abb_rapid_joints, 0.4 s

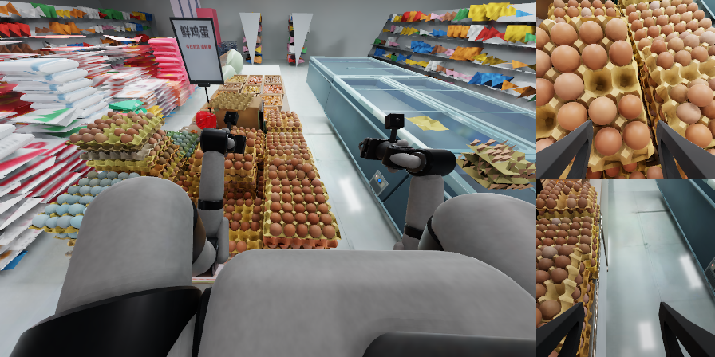R joints 7 21 27 -145 36 71 6, 546 -319 421, 91 -7 -41, -8 -100 0, 60. L joints -4 6 2 -135 -11 81 -26, 605 188 383, 80 -17 -57, -21 -98 0, 51. Torso joints 700. Base. Camera 62 62 738, 70 0 -72, 1 -100 1
T_ROB_R: MoveAbsJ [7.1,20.5,27.3,-145.1,36.1,71.0,6.1], vmax, fine, tool0;
T_ROB_R: g_MoveTo 59.7;
T_ROB_L: MoveAbsJ [-3.6,6.4,1.9,-135.2,-10.9,80.6,-26.2], vmax, fine, tool0;
T_ROB_L: g_MoveTo 51.0;
Set_torso [700.0];
Set_base [0.0,0.0,0.0];

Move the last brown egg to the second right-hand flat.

T_ROB_L: MoveAbsJ [-2.5,12.8,9.9,-136.8,-8.3,81.5,-32.3], vmax, fine, tool0;
T_ROB_L: g_MoveTo 50.1;
Set_base [0.0,0.1,0.0];
